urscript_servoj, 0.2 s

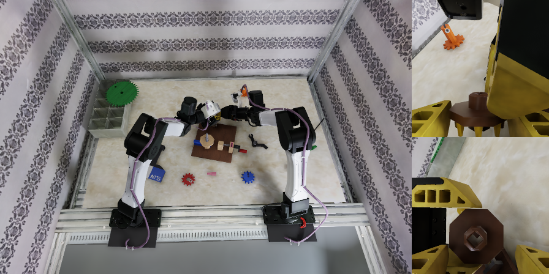R joints 13 126 73 15 -55 23, 461 -59 69, 26 90 -35, 45 -44 -78, 54. L joints -25 127 73 30 29 30, 467 -34 73, 48 -79 -38, -87 -39 -29, 44. Camera -177 22 957, 50 0 -87, -2 -100 -1
servoj([0.2341, 2.2020, 1.2720, 0.2616, -0.9525, 0.4005]) # right
rq_move(108) # right
servoj([-0.4450, 2.2221, 1.2701, 0.5185, 0.4976, 0.5203]) # left
rq_move(134) # left

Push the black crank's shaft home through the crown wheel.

servoj([0.2061, 2.1465, 1.2347, 0.2413, -0.9446, 0.3794]) # right
rq_move(112) # right
servoj([-0.4457, 2.2190, 1.2720, 0.5167, 0.4922, 0.5061]) # left
rq_move(162) # left
